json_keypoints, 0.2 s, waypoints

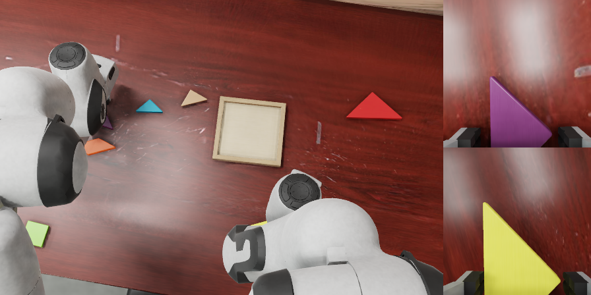R 345 -147 57, -1 -1 -100, 96 -29 0, 67. L 538 320 15, -1 0 -100, 99 -16 0, 64. Camera 91 -64 1226, 33 6 -94, 19 -98 0
{"right": {"points": [345.3, -146.7, 177.3, 303.0, -134.8, 57.5, 386.3, -160.2, 57.2]}, "left": {"points": [538.9, 321.0, 134.9, 579.8, 313.8, 14.8, 496.8, 327.2, 15.1]}}

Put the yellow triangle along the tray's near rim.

{"right": {"points": [386.4, -118.7, 191.3, 346.8, -111.5, 71.2, 425.5, -129.7, 71.3]}, "left": {"points": [539.0, 320.8, 135.0, 580.1, 313.7, 14.8, 496.5, 327.2, 15.2]}}
